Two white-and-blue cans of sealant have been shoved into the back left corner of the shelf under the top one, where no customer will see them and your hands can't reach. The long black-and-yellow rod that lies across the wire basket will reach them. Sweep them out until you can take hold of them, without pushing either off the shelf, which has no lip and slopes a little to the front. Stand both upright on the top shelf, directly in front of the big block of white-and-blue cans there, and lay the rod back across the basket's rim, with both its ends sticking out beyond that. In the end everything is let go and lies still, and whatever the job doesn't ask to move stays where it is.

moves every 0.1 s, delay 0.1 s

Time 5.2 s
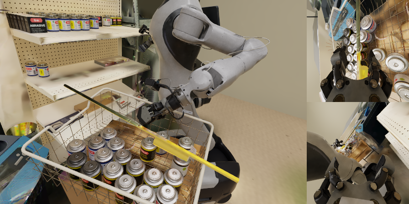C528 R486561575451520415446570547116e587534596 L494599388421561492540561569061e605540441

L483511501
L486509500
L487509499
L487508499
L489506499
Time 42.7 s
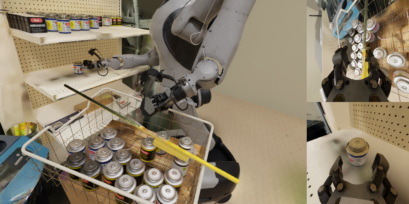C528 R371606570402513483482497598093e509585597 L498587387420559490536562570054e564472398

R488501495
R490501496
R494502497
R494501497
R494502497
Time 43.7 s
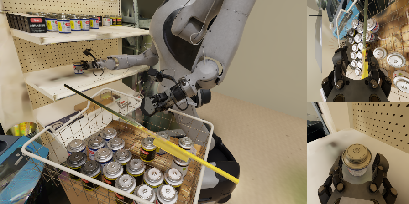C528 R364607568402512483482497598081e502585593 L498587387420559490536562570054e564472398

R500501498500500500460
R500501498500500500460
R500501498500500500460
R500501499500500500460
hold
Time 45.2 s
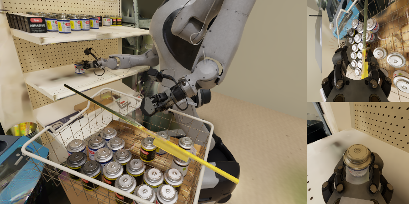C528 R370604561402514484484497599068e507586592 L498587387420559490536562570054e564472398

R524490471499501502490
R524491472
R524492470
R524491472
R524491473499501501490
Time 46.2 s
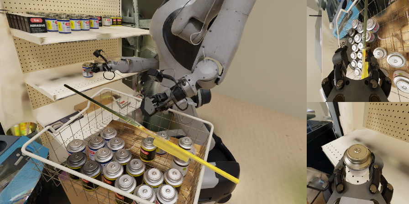C528 R394599534402513487486497599068e523590585 L498587387420559490536562570054e564472398

R523479476e513502489
R523470475e511502488
R524463474
R522453476
R521449479
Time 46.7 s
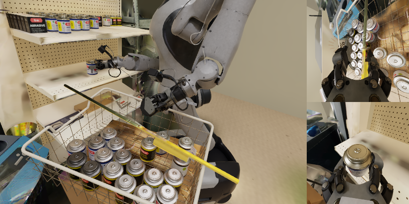C528 R406586522402514487486496599068e526591580 L498587387420559490536562570054e564472398

R517443482499501502490
R514440484
R511437486498500503490
R509437488498499503490
R505436493498500502490
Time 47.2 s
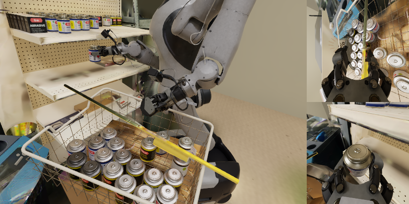C528 R414561514402515487487495599068e521591571 L498587387420559490536562570054e564472398

R502435496498500502490e475497461
R496435501497500503490e470494460
R491437507496501502490
R483444516497502502490
R477450521498501502490
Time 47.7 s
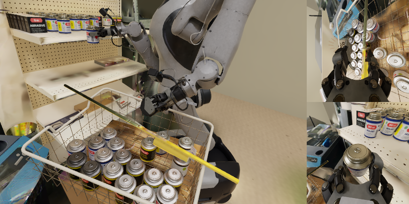C528 R411534515402515487486497599068e507589556 L498587387420559490536562570054e564472398

R474464525
R474473527498501501490
R474484528
R474487529
R473493529499501500490
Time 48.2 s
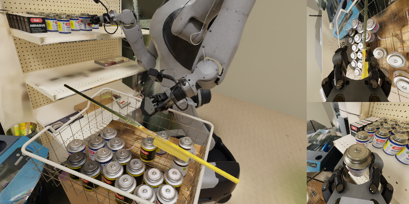C528 R398524526402516486485499599068e493583552 L498587387420559490536562570054e564472398

R473496530
R474499529
R477501526
R483501520
R488502516500501500490
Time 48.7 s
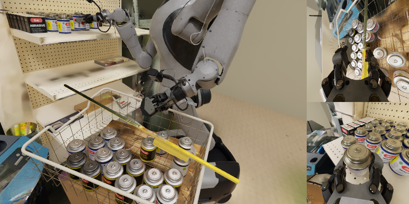C528 R386526537402517486486500599068e488582555 L498587387420559490536562570054e564472398

R490503513
R491503512
R493502510
R496501507
R498501505
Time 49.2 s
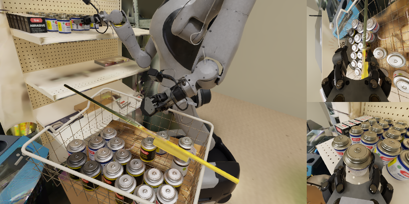C528 R382528540403517486486500599068e488582557 L498587387420559490536562570054e564472398

R499503504
R500505504
R500504503
R500502503
R500501503
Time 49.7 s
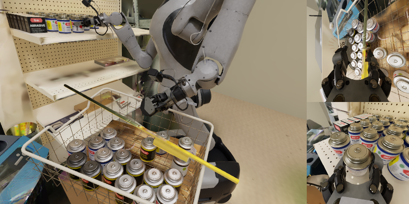C528 R382531541402517486486500599068e489583558 L498587387420559490536562570054e564472398

R500501503
R500501503
R500501503
R500500503
R500500503
R500501503
R500500502
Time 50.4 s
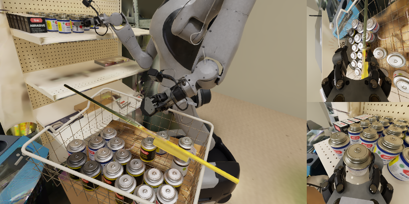C528 R382531541402516486486500599068e490583558 L498587387420559490536562570054e564472398

Re501500495
hold
hold
hold
hold
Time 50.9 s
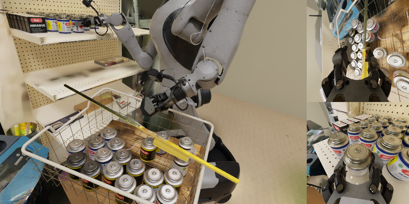C528 R382531542402516486486500599068e490583557 L498587387420559490536562570054e564472398

R500500500500499500518
R500500500500499500518
R500500500500500500515
hold
hold
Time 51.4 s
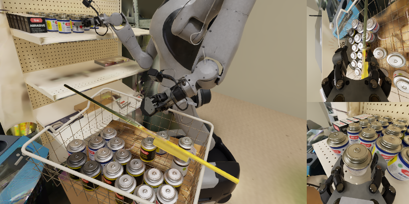C528 R382531542402516486486499599084e491584557 L498587387420559490536562570054e564472398

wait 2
R505499500
R510498500
R519497502
R524496503
R519496503
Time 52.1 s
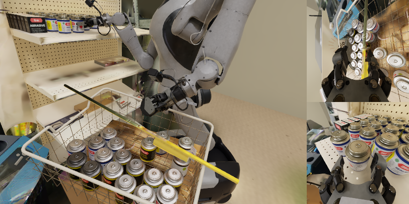C528 R389530542402517486486500599084e493585557 L498587387420559490536562570054e564472398

R515497502
R514498502
R514497502
R511498502
R509498502
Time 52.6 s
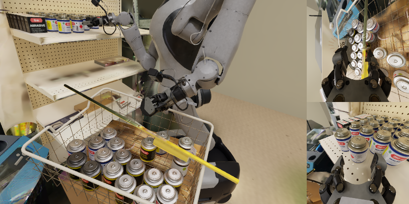C528 R395529543402516486486500599084e496586558 L498587387420559490536562570054e564472398

R507499501
R506499501
R507499501
R507499501e504501495
R506499501e504500494
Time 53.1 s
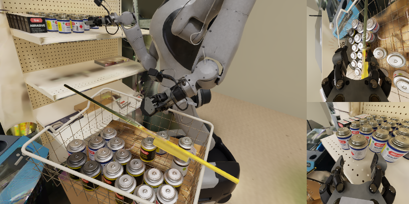C528 R398528544402516486486499599084e497587558 L498587387420559490536562570054e564472398

R503499501
hold
hold
hold
hold
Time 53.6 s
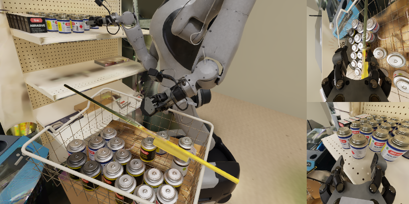C528 R399528544402516486485500599084e498587556 L498587387420559490536562570054e564472398

hold
hold
hold
hold
hold
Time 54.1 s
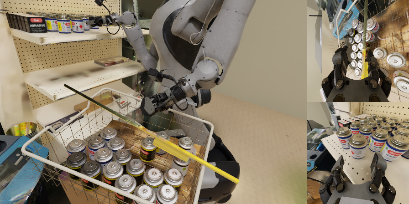C528 R399528544402516486486500599084e498587556 L498587387420559490536562570054e564472398

hold
hold
hold
hold
hold
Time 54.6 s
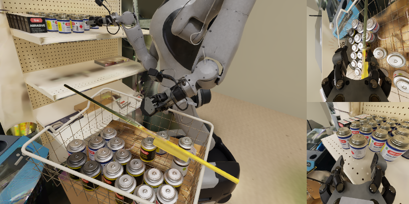C528 R399528544402516486486500599084e498587556 L498587387420559490536562570054e564472398

done
